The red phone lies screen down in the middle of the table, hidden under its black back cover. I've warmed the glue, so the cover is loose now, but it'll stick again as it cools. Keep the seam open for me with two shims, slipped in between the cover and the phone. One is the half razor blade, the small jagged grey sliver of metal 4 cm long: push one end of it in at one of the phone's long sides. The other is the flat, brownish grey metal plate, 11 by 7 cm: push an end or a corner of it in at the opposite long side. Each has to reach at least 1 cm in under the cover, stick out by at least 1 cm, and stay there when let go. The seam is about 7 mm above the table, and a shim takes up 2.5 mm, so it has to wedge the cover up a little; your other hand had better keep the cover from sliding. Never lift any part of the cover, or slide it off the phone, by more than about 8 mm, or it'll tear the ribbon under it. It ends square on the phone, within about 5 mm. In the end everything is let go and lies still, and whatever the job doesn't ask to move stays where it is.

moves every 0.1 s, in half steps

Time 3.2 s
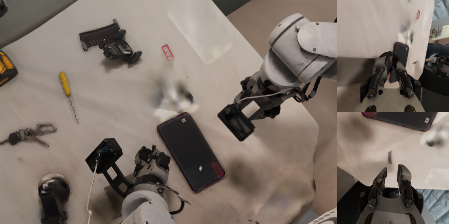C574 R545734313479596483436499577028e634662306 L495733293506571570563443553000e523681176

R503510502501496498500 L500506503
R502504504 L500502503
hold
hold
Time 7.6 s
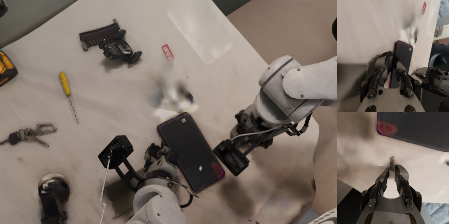C574 R543744299480597484434499575014e631661308 L499741296506571570562442553000e522681179

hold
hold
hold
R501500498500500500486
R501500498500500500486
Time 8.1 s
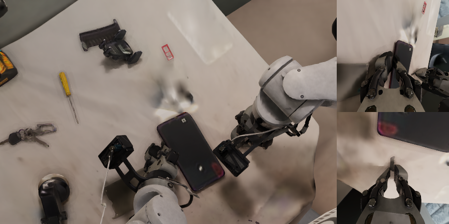C574 R543744298480597484434499575010e631661308 L499741296506571570562442553000e522681179

R500500500500500500491
R500500500500500500491
R500500500500500500491
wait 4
R500494500 L502500501
R500488500 L505500504
R484484518502508497491 L504498501
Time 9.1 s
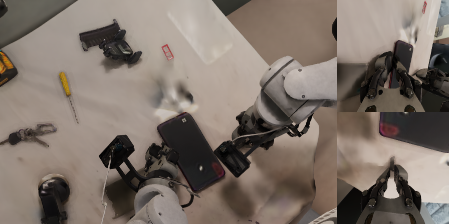C574 R544743298481597484435500576010e631661308 L500742296506571570562442553000e522681179

R472484534505516494491 L502498501
R467484533506516495491
R471492521505512496491
R472498514502508497491
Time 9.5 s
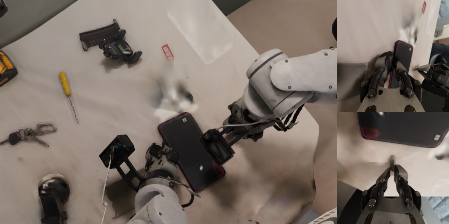C574 R539741304484598489443500582010e625662309 L500741296506571570562442553000e522681179

R474500511501506498491 Le489502494
R478498509503506500491 Le489502494
R484498508501506498491
R484498508501506498491e480494510
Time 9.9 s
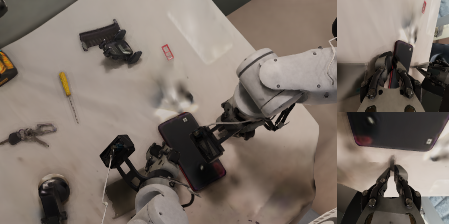C574 R535742305485598491446500584010e621663310 L500741296506571570562442553000e521682179

R484498508e480490513
R486500502
R487500498
R491500498
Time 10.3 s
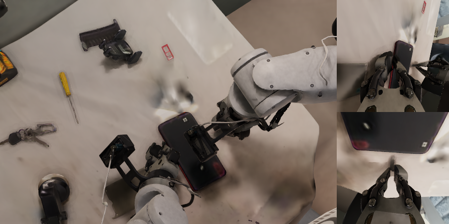C574 R533742305485599491447500585010e619662311 L500741296506571570562442553000e521682178

R494498501
R496498502
R497498500
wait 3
R495498496
R490500493
